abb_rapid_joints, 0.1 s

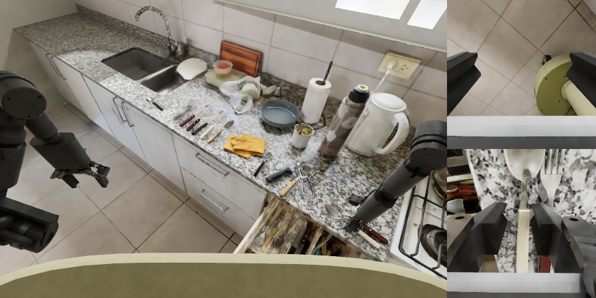R joints -18 38 3 -103 76 82 9, 392 -405 24, 1 0 -100, 68 -73 1, 25. L joints -126 -80 112 -110 -34 138 -40, 466 411 124, -2 -1 -100, 2 -100 1, 78. Torso joints 155. Base. Camera 117 -1 688, 66 1 -75, 1 -100 0
T_ROB_R: MoveAbsJ [-17.9,38.0,3.1,-103.5,76.3,81.7,9.0], vmax, fine, tool0;
T_ROB_R: g_MoveTo 24.9;
T_ROB_L: MoveAbsJ [-126.2,-79.6,112.0,-110.5,-33.8,138.4,-40.1], vmax, fine, tool0;
T_ROB_L: g_MoveTo 77.6;
Set_torso [155.0];
Set_base [0.0,0.0,0.0];

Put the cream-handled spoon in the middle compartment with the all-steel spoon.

T_ROB_R: MoveAbsJ [-18.5,38.1,2.9,-103.1,75.8,81.1,9.0], vmax, fine, tool0;
T_ROB_R: g_MoveTo 24.0;
